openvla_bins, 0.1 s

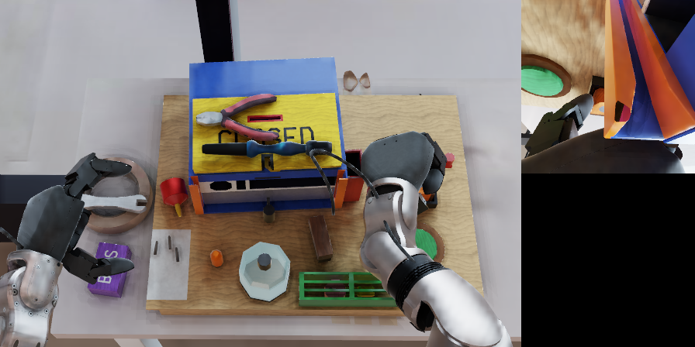R 201 13 923, 47 28 84, -24 -87 43, 34, tips -12 55 127, -13 97 125, -47 34 57. L -156 49 809, 90 0 44, -4 -100 7, 95, tips 36 23 118, 36 134 125, 51 33 44. Camera 892, -1 -45 -89

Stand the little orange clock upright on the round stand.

128 127 128 129 129 127 0 128 128 128 128 128 128 128 128 128 128 128 128 128 128 128 255 128 128 128 128 128 128 128 128 128
